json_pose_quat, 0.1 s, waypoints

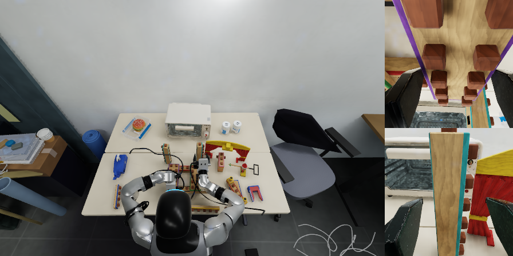R 412 -110 135, 100 5 0, 5 -100 0, 60. L 320 53 61, 42 -2 -90, 3 100 -1, 63. Camera -111 -44 1030, 63 -2 -78, -2 -100 1
{"right": {"position": [0.412, -0.110, 0.135], "rotation": [0.016, -0.708, -0.017, -0.706], "gripper": 0.060}, "left": {"position": [0.320, 0.053, 0.061], "rotation": [0.218, 0.011, 0.976, -0.010], "gripper": 0.063}}

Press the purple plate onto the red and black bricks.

{"right": {"rotation": [0.017, -0.706, -0.019, -0.707]}, "left": {"position": [0.320, 0.052, 0.060], "rotation": [0.219, 0.009, 0.976, -0.009], "gripper": 0.050}}
